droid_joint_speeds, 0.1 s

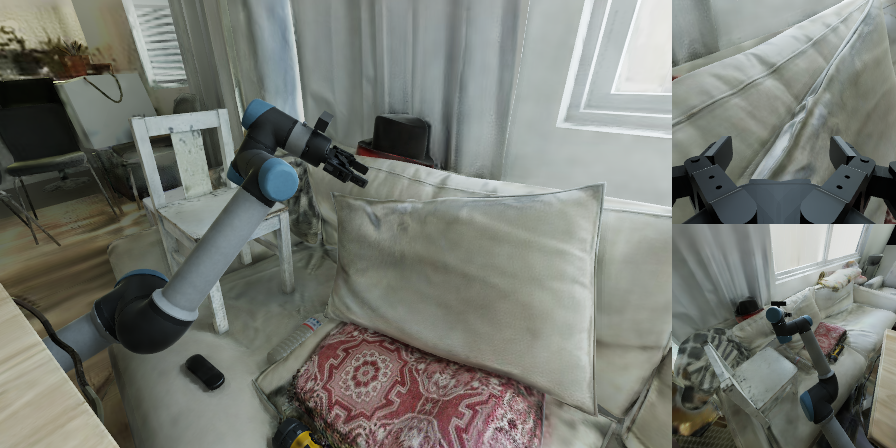R joints -201 -15 -26 -100 -121 23, 873 -331 331, 43 -72 -54, -86 -52 0, 85. Camera 245 -738 592, 69 56 -46, 60 -80 -7

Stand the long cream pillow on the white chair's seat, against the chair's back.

[-0.02, -0.04, 0.17, -0.08, -0.01, 0.03, 0.00]
